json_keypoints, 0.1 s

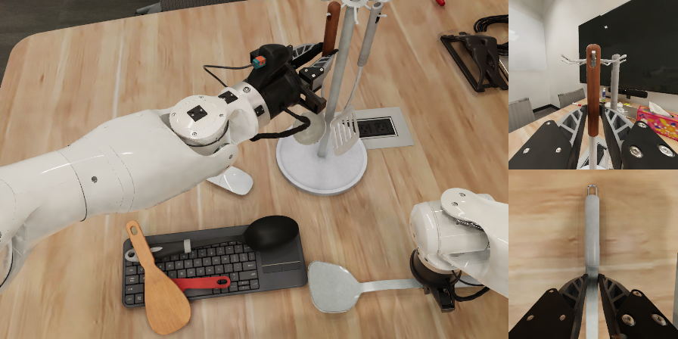R 301 -331 28, -3 -18 -98, -100 10 1, 16. L 597 -170 339, 54 -84 2, -84 -54 0, 18. Camera 95 16 800, 54 -8 -84, -14 -99 0
{"right": {"points": [304.2, -308.9, 146.4, 319.3, -332.5, 28.3, 283.0, -329.0, 28.6]}, "left": {"points": [532.3, -68.8, 336.1, 581.5, -179.9, 338.9, 613.2, -159.4, 338.7]}}

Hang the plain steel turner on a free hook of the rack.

{"right": {"points": [304.9, -309.0, 159.5, 312.3, -331.8, 41.5, 292.4, -329.9, 41.6]}, "left": {"points": [532.1, -68.8, 336.5, 588.8, -175.0, 339.2, 605.6, -164.1, 339.1]}}
